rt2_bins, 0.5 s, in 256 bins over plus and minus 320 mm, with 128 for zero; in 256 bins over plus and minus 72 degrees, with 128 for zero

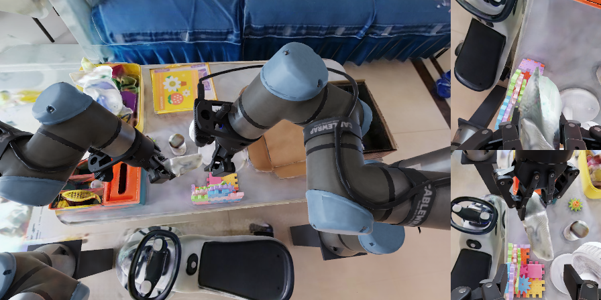R 221 -28 333, 1 40 -92, 100 -2 0, 67. L 223 82 240, -12 -39 -91, 93 29 -24, 40. Camera 33 -14 827, 37 -11 -92, -11 -99 7

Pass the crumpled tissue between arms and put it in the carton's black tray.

0 128 128 128 128 128 128 58 129 124 133 128 128 105 254
